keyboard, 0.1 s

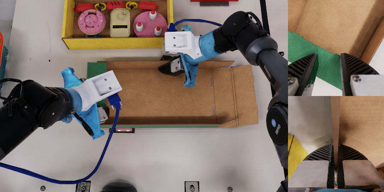R 52 667 275, -62 79 -1, 0 -1 -100, 2. L -116 614 157, 24 94 26, 44 13 -89, 34. Camera 834, -1 96 27, 100 1 0

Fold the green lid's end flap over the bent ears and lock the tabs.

R> x2 L> a1 r1 s1 i1 q3 j1 x1
